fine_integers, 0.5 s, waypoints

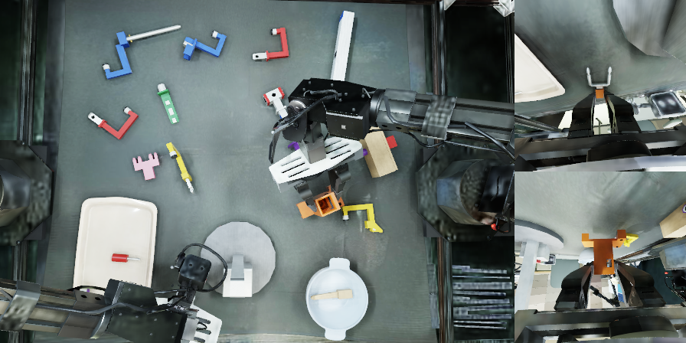R -16 -155 95, -65 -28 -71, 39 -92 1, 36. L -258 121 17, -29 11 -95, -30 -95 -2, 15. Camera -3 -2 699, 7 -5 -100, 0 -100 5
-1589,-15499,9494,27141,5445,-11169,3613,-25847,12150,1716,-30065,4551,4690,1535

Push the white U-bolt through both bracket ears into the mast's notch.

-661,-14810,11389,27569,3473,-12014,0,-26342,12202,4745,-30022,4585,4678,0
